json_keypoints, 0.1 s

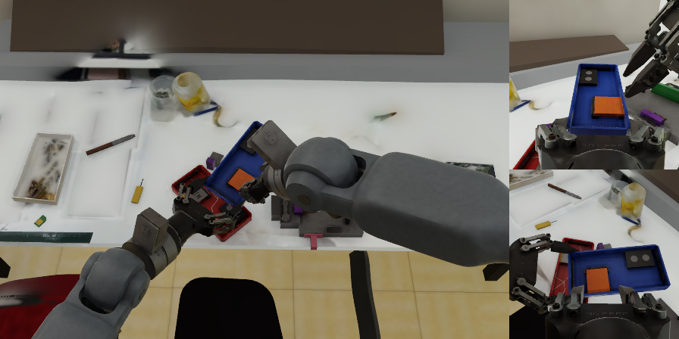R 623 23 143, 47 32 -82, 73 -66 17, 50. L 631 73 91, 76 -54 -35, -59 -81 -4, 84. Camera 113 15 965, 54 0 -84, 1 -100 0
{"right": {"points": [565.8, -14.6, 241.9, 597.1, 46.6, 137.5, 648.3, -0.1, 149.1]}, "left": {"points": [539.8, 138.0, 132.9, 600.5, 30.8, 89.1, 662.1, 114.5, 92.8]}}

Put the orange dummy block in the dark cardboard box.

{"right": {"points": [567.5, -16.4, 240.9, 598.9, 43.3, 135.9, 649.0, -2.5, 147.4]}, "left": {"points": [544.8, 127.5, 133.1, 613.7, 33.4, 90.8, 653.3, 82.4, 93.4]}}
